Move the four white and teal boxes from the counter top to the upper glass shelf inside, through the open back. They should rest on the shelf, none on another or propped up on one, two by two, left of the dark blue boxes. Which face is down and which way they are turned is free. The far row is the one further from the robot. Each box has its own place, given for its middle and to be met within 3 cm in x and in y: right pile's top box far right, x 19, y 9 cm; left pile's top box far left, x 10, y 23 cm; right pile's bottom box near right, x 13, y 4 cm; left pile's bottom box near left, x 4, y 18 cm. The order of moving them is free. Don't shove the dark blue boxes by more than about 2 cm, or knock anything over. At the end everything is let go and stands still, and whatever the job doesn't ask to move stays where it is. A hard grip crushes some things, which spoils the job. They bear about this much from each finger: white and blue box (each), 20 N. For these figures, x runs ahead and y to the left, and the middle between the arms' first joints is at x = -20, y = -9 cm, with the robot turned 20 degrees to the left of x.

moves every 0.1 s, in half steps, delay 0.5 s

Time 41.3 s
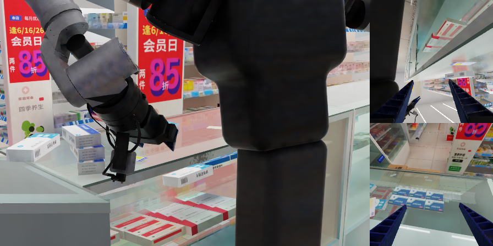C512 R581521629432555549558499581103e656494537 L480559477531567567409500541073e433460453

L486494639497518506506e575450544
L487502644499516508506
L494516638499516504508
L495526634500518502505e511512526
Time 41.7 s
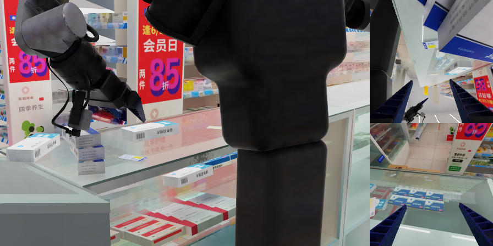C512 R581521629432555549558499581103e656494537 L465548496542573553421501561076e441445492

L495526600500514502505e488512500
L494516574504510503500
L498510532
L499504510e494502497
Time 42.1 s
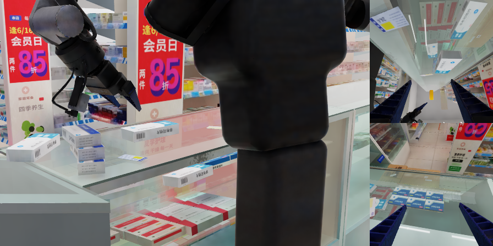C512 R581521629432555549558499581103e656494537 L461547525545577546428501569082e455438505

Le493498491
hold
hold
hold
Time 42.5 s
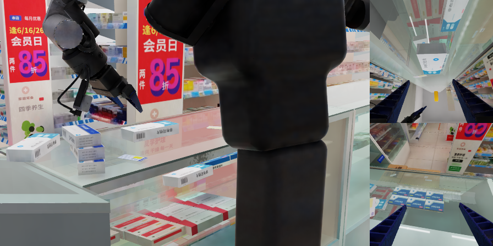C512 R581521629432555549558499581103e656494537 L461552543547577542433500575088e455441509

L502512502
L502526502
L504548501500498500496e456528480
L504562503e443538472
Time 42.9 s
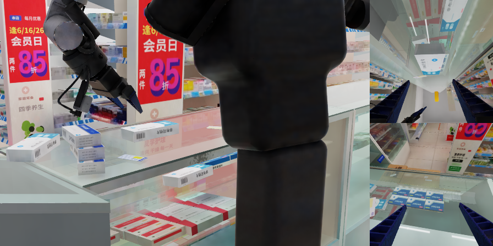C512 R581521629432555549558499581103e656494537 L460552543547577542434500575088e454442508

L506558503
L504554503
L502540500500498498494e466532481
L500526500500498498494e469522474
L500510502500500500488
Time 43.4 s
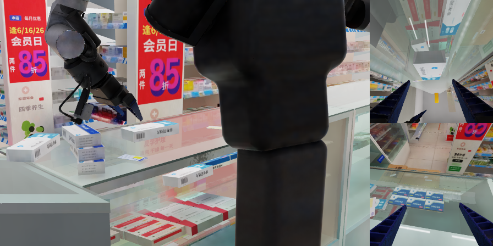C512 R581521629432555549558499581103e656494537 L461559544547578542433500575086e450445507

L500504500500500500488
L500500500500500500488
L500500500500500500488
L500500500500500500488
